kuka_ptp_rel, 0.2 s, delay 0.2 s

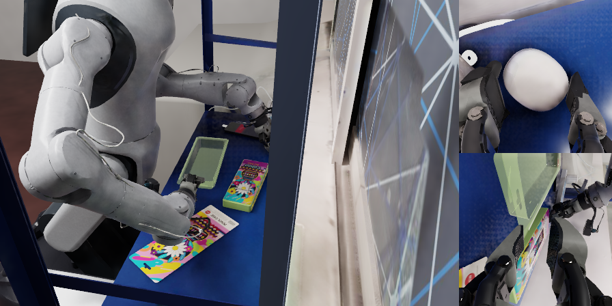R joints -41 -24 -9 -96 -135 30 -36, 212 -107 73, -4 96 -28, 10 28 95, 24. L joints 88 -90 -86 -100 93 -10 -57, 428 214 15, 56 -6 -83, -23 -97 -8, 59. Camera 490 -1023 803, -16 82 -55, 98 19 0

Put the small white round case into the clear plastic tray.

R: PTP_REL {A1 1.10, A2 0.59, A3 0.48, A4 -1.05, A5 7.96, A6 -8.21, A7 -0.64}
R: GRIP(44.6)
L: PTP_REL {A1 1.11, A2 0.16, A3 -0.31, A4 -3.51, A5 -0.55, A6 -0.39, A7 -2.34}
L: GRIP(39.6)
